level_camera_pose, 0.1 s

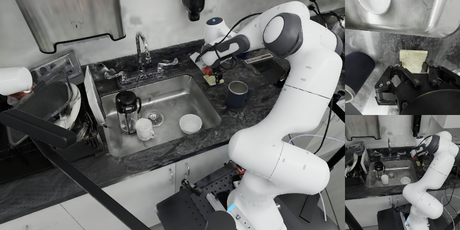R 220 825 975, 16 98 6, -42 1 91, 67. Camera 997, 0 75 66, 100 0 0
R555706494516598506458501591067

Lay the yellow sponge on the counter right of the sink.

R555706493517598506458502591026
